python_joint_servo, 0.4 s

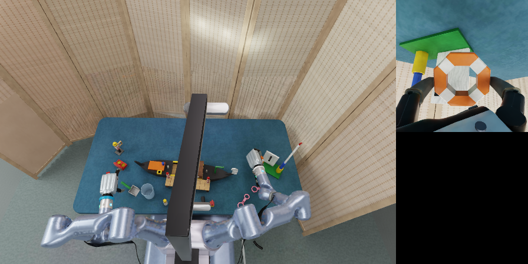R joints 19 -74 27 -87 -69 42 -82, 455 -415 102, 35 -63 -70, 84 54 -5, 71, tips 4 56 133, 5 145 141, -7 87 84, -25 86 81, -44 91 80. L joints 5 -67 -2 -112 87 91 23, 274 377 172, 46 -27 -85, 89 20 42, 98, tips -2 38 136, -2 153 144, 11 83 87, 29 83 82, 48 89 80. Camera -164 -31 1333, 55 0 -83, 2 -100 2
right.servo_j([0.333, -1.296, 0.478, -1.526, -1.207, 0.725, -1.439])
right.gripper.move(0.071)
right.move_thumb(0.004, 0.056, 0.133)
right.move_index(0.005, 0.145, 0.141)
right.move_middle(-0.007, 0.087, 0.084)
right.move_ring(-0.025, 0.086, 0.081)
right.move_little(-0.044, 0.091, 0.080)
left.servo_j([0.089, -1.170, -0.036, -1.955, 1.522, 1.585, 0.393])
left.gripper.move(0.098)
left.move_thumb(-0.002, 0.038, 0.136)
left.move_index(-0.002, 0.153, 0.144)
left.move_middle(0.011, 0.083, 0.087)
left.move_ring(0.029, 0.083, 0.082)
left.move_little(0.048, 0.089, 0.080)

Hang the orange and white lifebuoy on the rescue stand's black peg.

right.servo_j([0.313, -1.246, 0.388, -1.464, -1.467, 0.746, -1.396])
right.gripper.move(0.026)
right.move_thumb(0.004, 0.055, 0.133)
left.move_thumb(-0.001, 0.038, 0.136)
